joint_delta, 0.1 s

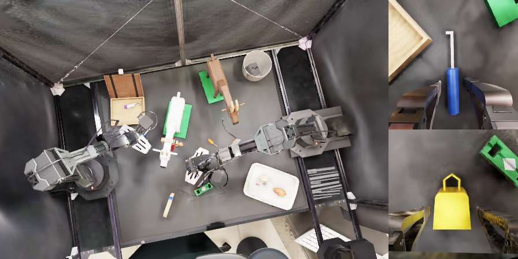R joints 6 40 -17 1 71 -140, -52 32 27, -3 -5 -100, -83 56 0, 69. L joints 25 -6 60 7 26 -23, 117 254 15, 11 -13 -99, -77 -64 0, 32. Camera -89 61 1346, 15 -4 -99, -19 -98 1

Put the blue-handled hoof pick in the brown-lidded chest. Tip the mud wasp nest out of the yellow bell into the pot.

R499503501502503494492 L502499501501500496492
